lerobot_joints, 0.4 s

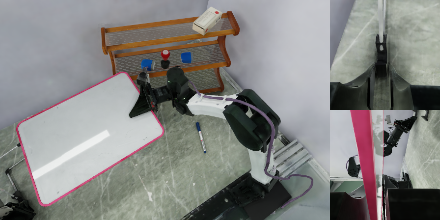R joints 14 124 74 49 -66 88, 425 -19 197, 17 98 0, 3 -1 -100, 6. L joints 31 108 36 42 16 10, 388 490 19, 87 21 -45, 23 -97 0, 16. Camera 153 10 767, 36 -21 -91, -51 -86 0
{"right_j1.pos": 14.4, "right_j2.pos": 123.6, "right_j3.pos": 74.5, "right_j4.pos": 48.5, "right_j5.pos": -65.9, "right_j6.pos": 88.1, "right_grip.pos": 7, "left_j1.pos": 30.8, "left_j2.pos": 108.0, "left_j3.pos": 36.3, "left_j4.pos": 42.4, "left_j5.pos": 16.3, "left_j6.pos": 9.8, "left_grip.pos": 18}

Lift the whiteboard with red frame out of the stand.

{"right_j1.pos": 14.2, "right_j2.pos": 122.8, "right_j3.pos": 74.6, "right_j4.pos": 48.6, "right_j5.pos": -67.2, "right_j6.pos": 89.1, "right_grip.pos": 0, "left_j1.pos": 30.8, "left_j2.pos": 108.0, "left_j3.pos": 36.3, "left_j4.pos": 42.4, "left_j5.pos": 16.3, "left_j6.pos": 9.8, "left_grip.pos": 0}
